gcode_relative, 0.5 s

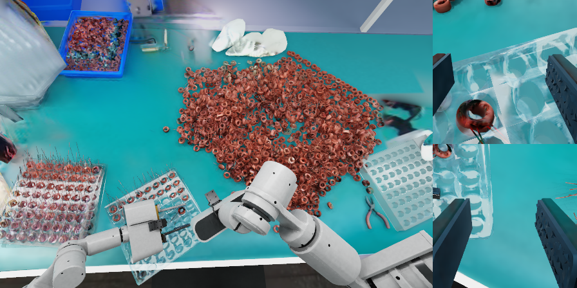R 459 -10 147, 12 15 -98, 46 -88 -8, 38. L 453 86 49, 25 -87 -43, -97 -22 -12, 58. Camera 416 17 792, 37 -7 -93, -6 -100 5

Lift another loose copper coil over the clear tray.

T1 G91 G1 X-0.5 Y-1.7 Z2.7 A-0.7 B-0.3 C0.3 S38.1
T2 G91 G1 X-2.7 Y-2.4 Z2.2 A0.5 B-0.5 C-0.3 S57.6
